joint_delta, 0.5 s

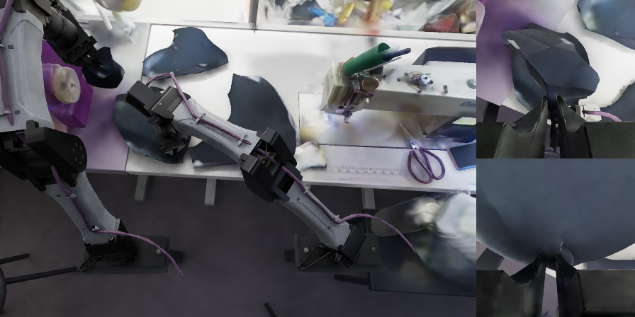R joints 56 147 137 -64 -1 33, 278 171 35, 13 23 -96, 40 -90 -16, 10. L joints 8 118 133 -83 1 -29, 424 324 238, 38 4 -92, 56 -80 20, 9. Camera -26 -10 818, 33 -1 -94, -1 -100 0

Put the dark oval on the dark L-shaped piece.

R499455504467499494490 L500500500500500500491
